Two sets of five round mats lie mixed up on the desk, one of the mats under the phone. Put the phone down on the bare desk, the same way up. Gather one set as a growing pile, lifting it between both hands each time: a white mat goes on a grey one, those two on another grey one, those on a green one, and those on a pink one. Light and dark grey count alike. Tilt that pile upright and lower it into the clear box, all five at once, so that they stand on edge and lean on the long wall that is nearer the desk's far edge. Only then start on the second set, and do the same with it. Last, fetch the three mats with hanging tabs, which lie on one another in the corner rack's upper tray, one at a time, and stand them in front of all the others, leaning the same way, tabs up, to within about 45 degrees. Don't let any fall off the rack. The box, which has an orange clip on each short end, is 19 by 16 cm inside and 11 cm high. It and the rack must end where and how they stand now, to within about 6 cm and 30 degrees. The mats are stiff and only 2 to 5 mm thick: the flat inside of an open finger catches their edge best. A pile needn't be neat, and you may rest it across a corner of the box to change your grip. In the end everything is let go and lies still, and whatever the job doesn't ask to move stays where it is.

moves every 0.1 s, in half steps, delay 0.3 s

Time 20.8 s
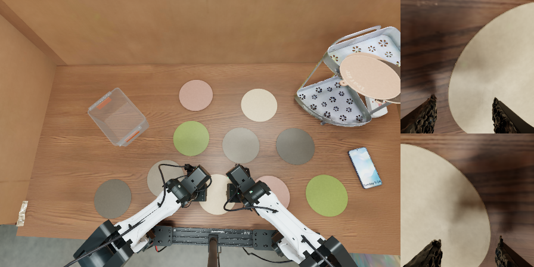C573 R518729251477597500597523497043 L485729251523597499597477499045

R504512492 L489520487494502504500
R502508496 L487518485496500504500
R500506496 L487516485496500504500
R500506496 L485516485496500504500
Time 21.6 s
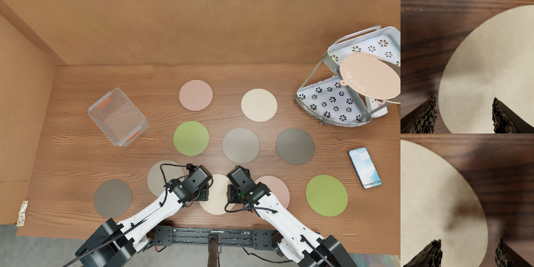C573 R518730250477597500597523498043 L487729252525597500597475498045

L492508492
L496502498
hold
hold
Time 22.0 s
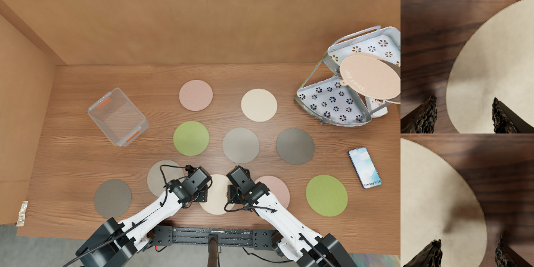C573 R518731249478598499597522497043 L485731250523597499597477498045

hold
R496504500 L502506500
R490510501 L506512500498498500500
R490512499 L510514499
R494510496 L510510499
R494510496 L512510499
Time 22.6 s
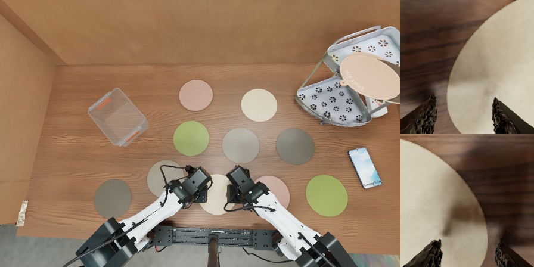C573 R517732250477597500597523497043 L485732250523597498597477499045

R492510496 L514512501
R490510495498500502500 L516510501500502496500
R488508495496498506500 L520510501498502492500
R486508493494496508500 L524508497497504488500
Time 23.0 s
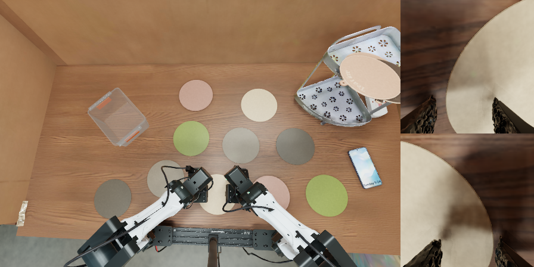C573 R517732250478598501598522497043 L485732250522598499598478500045

R480506491495494514500 L526508493495506486500
R468496494495494520500 L534496494495508482500
R456486494493492526500 L548486496495508476500
R446468499496492530500 L558468499494510470500
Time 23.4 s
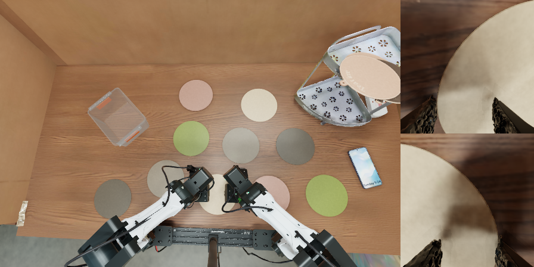C573 R516732250477597502597523497043 L487732251524597501597476500045

R436452503498490536500 L568450503496510466500
R436440505498490536500 L568436504498512466500
R436428507498492536500 L568424506498512466500
R432422509500492534500 L563414511500514464500
R431420518502494532500 L559408523506514464500
R419422520502496530500 L541410526508516464500
R409422519501498528500 L525414527508518466500
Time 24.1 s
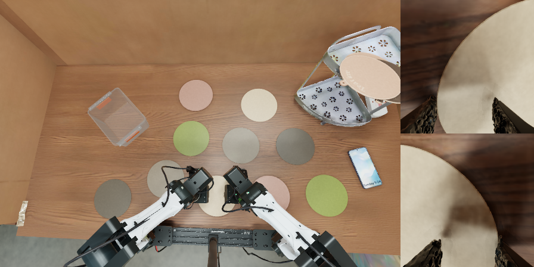C573 R515729250476597499597524496043 L486729249524597497597476500045

R391434520501498528500 L507430528508518468500
R381450520499498524500 L499446528508518468500
R373462519497496524500 L495458524506520468500
R365460517497496526500 L491468514502520468500
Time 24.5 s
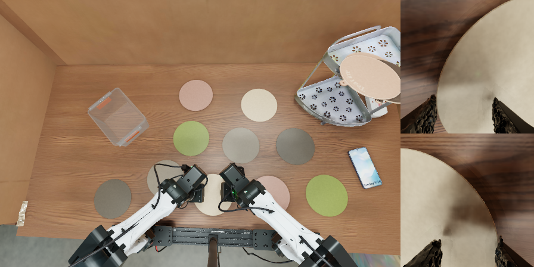C573 R509724252474597500596526497043 L480725251525597497597475500045

R363456517497496526500 L495470512502520468500
R361452517499496528500 L499468512504520466500
R365450517499496528500 L501468514506520464500
R365448515499494528500 L503466514506520462500
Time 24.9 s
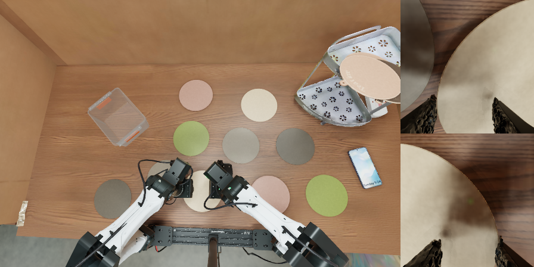C573 R497725255477597499597523497043 L468725255523597497597476500045

R364448513500494530500 L505466516506518462500
R366448511498494530500 L507466518506518462500
R368446509498494530500 L507466520506518460500
R366446509498494530500 L507466524508518460500
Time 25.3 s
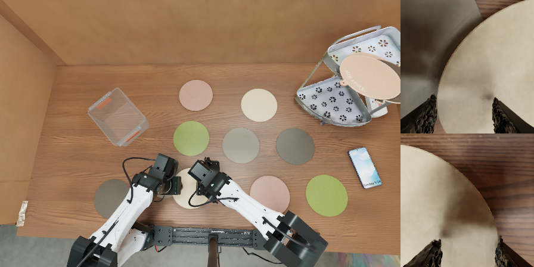C573 R486725257478597500597522496043 L457725257522597498597478500045

R366446509500494530500 L508466530510518459500
R368446509499494528500 L506466536510518461500
R366446509499492528500 L504464542512518461500
R364446509499492528500 L502466544514516461500
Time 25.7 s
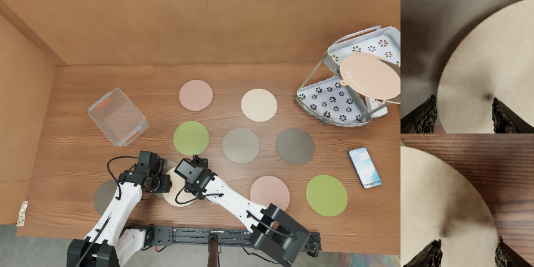C573 R475725260477597499597523497043 L447726259522597498597478501045

R370446505500492530500 L506466542514512461500
R378448500500492530500 L512468539514510463500
R390452496500492530500 L528476533514508463500
R400460493498492530500 L537486528512508463500
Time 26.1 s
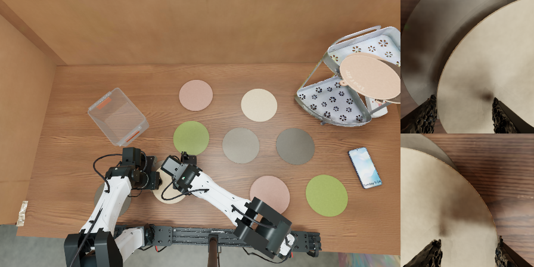C573 R465725263478598500597522497043 L437726262523597497597477501045

R413470488498492530500 L549496522510508463500
R421476486497492528500 L557502515508506462500
R441484487497492522500 L547504510508506470500
R459494486497492516500 L536508500505504478500
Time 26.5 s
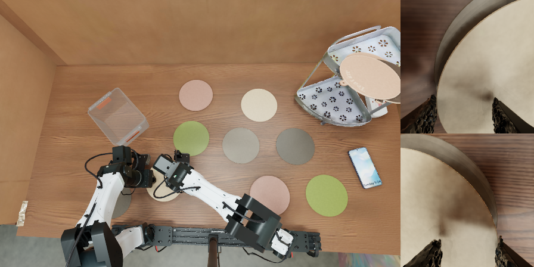C573 R462727264478597501597522497043 L433728264523597498597477500045

R475498487497494510500 L524504501503504484500
R489502487496494506500 L514500501503504488500
R497504488496496504500 L506498504504506492500
R505506490496496500500 L500498506504504496500
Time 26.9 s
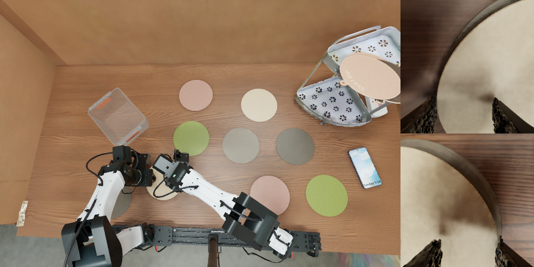C573 R461728265477597502597523496043 L432730264522598499598478500045

R510506491 L496498506504504498500
R510504495498496498500 L494498506
R512492503498496504500 L491488516504502492500
R511480515499498512500 L489482527503500486500
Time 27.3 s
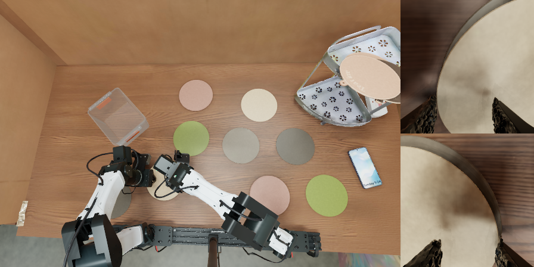C573 R462729264477597501597523496043 L432730264522597499597478498045

R509480512499498512500 L492480532507502488500
R507472512501498510500 L494478540512502491500
R503468510503498510500 L498480532512504495500
R499466510505498510500 L497482528510502495500
